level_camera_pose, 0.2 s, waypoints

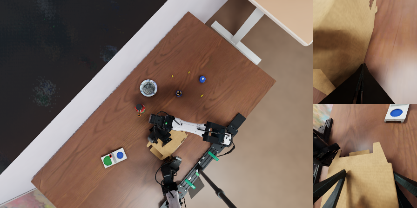R -1 1253 -60, -30 72 -63, -71 28 65, 91. L 86 1331 -173, 15 73 67, 87 23 -45, 0. Camera 1345, -1 99 13, 100 1 0
R500813235470572437429528565091 L521833207515573567587523455000

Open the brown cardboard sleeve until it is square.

R502813234470572438431529566091 L522833206515574566586523455000
